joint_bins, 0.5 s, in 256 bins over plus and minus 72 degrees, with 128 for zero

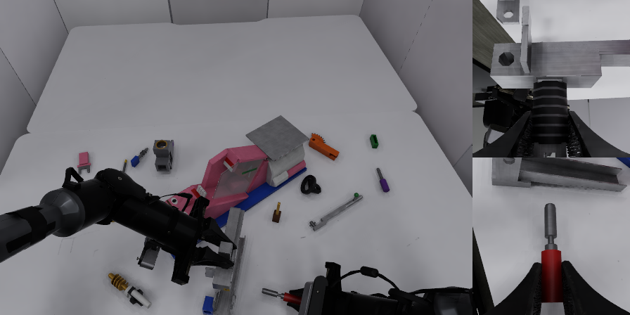R joints 42 97 -10 -8 -38 -23, 181 -90 48, 40 58 -71, 91 -34 24, 14. L joints -22 98 -55 -62 62 -59, 234 35 156, -21 -76 -61, 97 -26 -1, 24. Camera 7 37 688, 63 -5 -77, -8 -100 0

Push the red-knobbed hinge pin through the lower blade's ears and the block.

136 133 123 130 130 131 0 128 131 130 126 126 133 0
